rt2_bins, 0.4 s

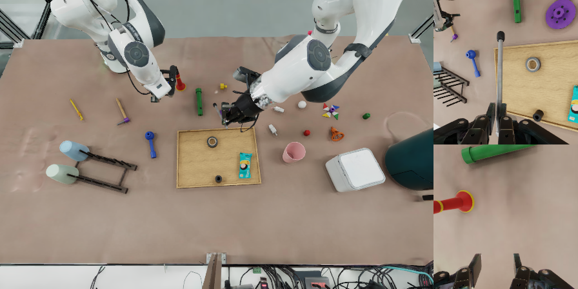R 290 -256 142, -27 -13 -95, 96 -3 -27, 42. L 518 49 304, 2 -52 -85, -1 85 -52, 7. Camera 829 28 933, -34 -2 -94, 0 100 -2

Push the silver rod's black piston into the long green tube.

0 115 153 120 141 135 184 129 128 128 128 128 128 128 254
